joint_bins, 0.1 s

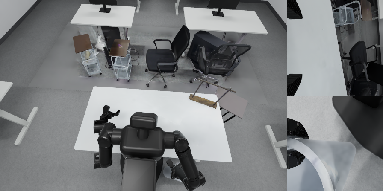R joints 53 -25 15 -87 5 36 3, -195 -340 -117, -16 -9 -98, 54 -84 -1, 20. L joints 28 7 22 -131 -3 40 -37, 381 324 204, 80 -23 -56, -28 -96 -1, 105. Camera -184 -8 1488, 50 3 -86, 7 -100 1

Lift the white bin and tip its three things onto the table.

144 122 119 112 120 129 126 0 128 128 128 128 128 128 128 255
